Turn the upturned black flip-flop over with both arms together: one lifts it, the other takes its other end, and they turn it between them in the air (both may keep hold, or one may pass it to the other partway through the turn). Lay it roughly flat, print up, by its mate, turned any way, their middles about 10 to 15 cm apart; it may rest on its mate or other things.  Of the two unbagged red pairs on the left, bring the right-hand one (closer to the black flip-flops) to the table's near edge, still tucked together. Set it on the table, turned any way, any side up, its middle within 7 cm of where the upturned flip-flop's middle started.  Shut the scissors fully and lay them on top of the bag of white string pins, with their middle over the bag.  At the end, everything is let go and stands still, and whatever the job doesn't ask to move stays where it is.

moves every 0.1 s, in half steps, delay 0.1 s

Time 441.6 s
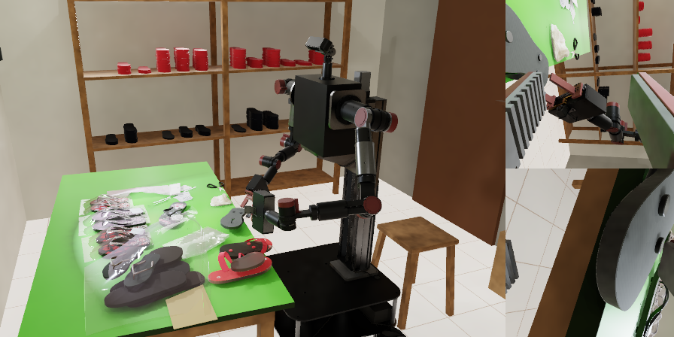C520 R493722704451550428470413461070e561679821 L498681640456512589503401515042e600657582

L498500506505504498500
L496498505504502500500
L496498505504502500500
L499498504
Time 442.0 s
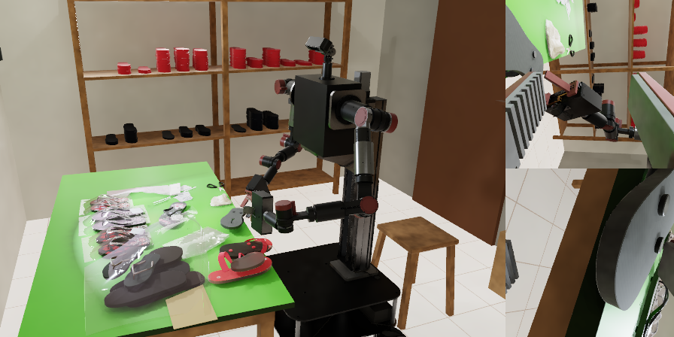C520 R493722704451549428470413461070e561679821 L497681641458509590502401511042e597658583

L499498504504502500500
L498500506504504500500
L496500505504502500500
hold
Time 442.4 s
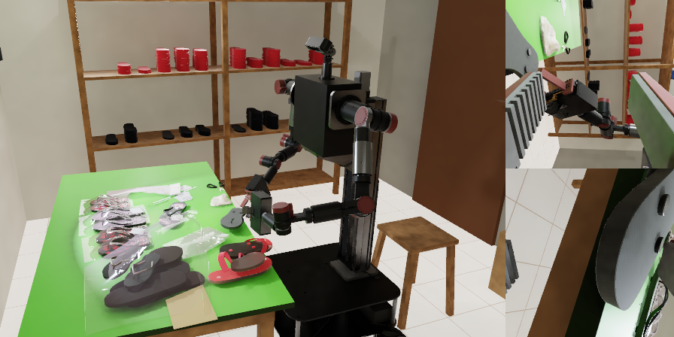C520 R493722704451549428470413461070e561679821 L497681642460507591502400508042e595658584

hold
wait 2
R499496497496498500493 L499500502503502499500
R498494495493496502493 L498500506505504498500
R495496496489492507490 L496498509507504498500
